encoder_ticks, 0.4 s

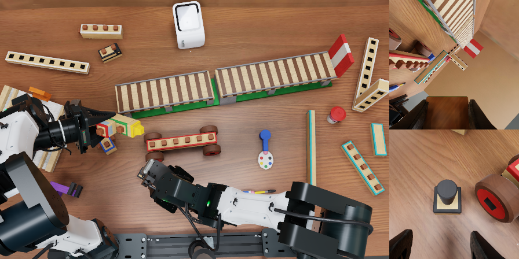R joints 70 98 38 11 8 10, 162 119 52, 37 60 -71, 85 -53 -1, 45. L joints 27 98 58 -64 68 -24, 293 218 166, 33 -87 -35, 67 -5 74, 31. Camera 22 33 910, 31 -2 -95, -3 -100 1
2846,3166,2484,2179,2140,2158,45,2358,3161,2705,1325,2819,1776,31

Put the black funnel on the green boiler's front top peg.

2833,3272,2542,2229,2129,2137,44,2358,3161,2705,1325,2819,1776,0
